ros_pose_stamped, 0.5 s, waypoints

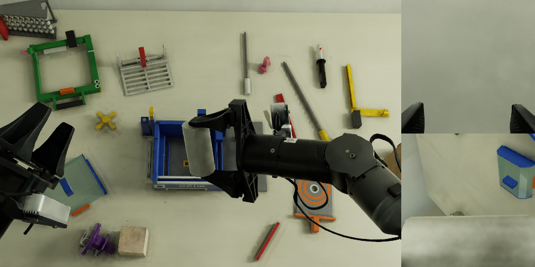R 251 -26 252, 27 85 -46, -64 -19 -74, 90. L 248 186 334, 87 -47 14, 5 -19 -98, 64. Camera 3 2 849, 42 -3 -91, 0 -100 4
right_pose: {position: {x: 0.2509, y: -0.0256, z: 0.2515}, orientation: {x: -0.769, y: 0.370, z: 0.072, w: 0.515}}
right_gripper: {position: 0.0899}
left_pose: {position: {x: 0.2476, y: 0.1860, z: 0.3343}, orientation: {x: -0.375, y: 0.538, z: -0.675, w: 0.338}}
left_gripper: {position: 0.0636}

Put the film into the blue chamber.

right_pose: {position: {x: 0.2186, y: -0.0213, z: 0.2480}, orientation: {x: -0.749, y: 0.390, z: 0.128, w: 0.521}}
right_gripper: {position: 0.0491}
left_pose: {position: {x: 0.2472, y: 0.1368, z: 0.3161}, orientation: {x: -0.228, y: 0.643, z: -0.637, w: 0.359}}
left_gripper: {position: 0.0569}
